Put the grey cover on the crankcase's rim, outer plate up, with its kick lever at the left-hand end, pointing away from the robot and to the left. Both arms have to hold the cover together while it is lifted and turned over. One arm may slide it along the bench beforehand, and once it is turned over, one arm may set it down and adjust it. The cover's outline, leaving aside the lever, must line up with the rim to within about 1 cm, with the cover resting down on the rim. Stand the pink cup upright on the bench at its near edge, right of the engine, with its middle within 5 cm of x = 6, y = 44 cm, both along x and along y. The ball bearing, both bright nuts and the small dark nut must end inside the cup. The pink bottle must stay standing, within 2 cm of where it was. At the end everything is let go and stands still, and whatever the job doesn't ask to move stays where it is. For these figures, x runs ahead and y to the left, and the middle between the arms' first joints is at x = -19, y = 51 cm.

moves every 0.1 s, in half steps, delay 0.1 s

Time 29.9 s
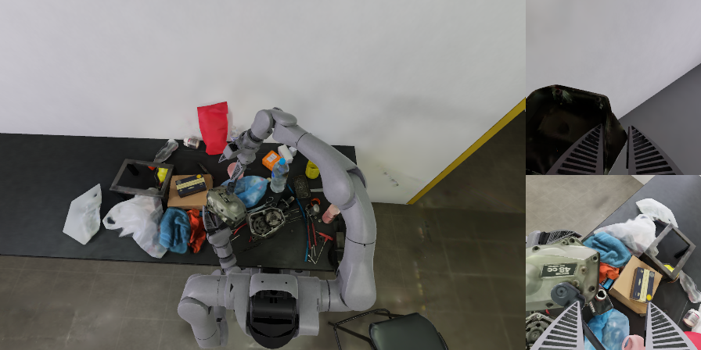C562 R460760390450586493451479585081e563682337 L441775362477425562417483447029e442800244

R514520458476536488500e497478485
R520520455476532488500e497480485
R522520455478526488500e498482487
R525520462484522487500e498486489
R520518469488516490500e499490492
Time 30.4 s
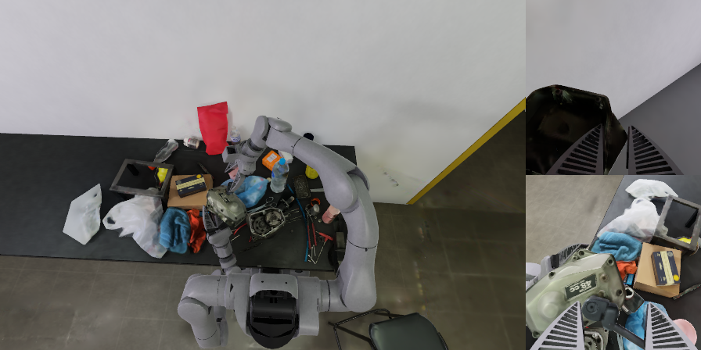C562 R463764380456589488477502597081e562677334 L441775362477425562417482447029e442800244

R510508477491508494500e499494496
R504502489e500498498
R503502494
R501500496
R501500496
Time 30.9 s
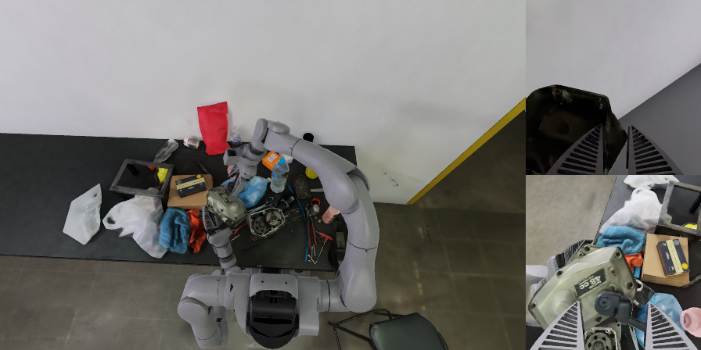C562 R465766377458590486483507598081e562676333 L441775362477425562417482447029e442800244

R501500496
R501500496
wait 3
R496506497500500500496
R494512497
R494514497
R494514497
R492512497500500502500
R492510497
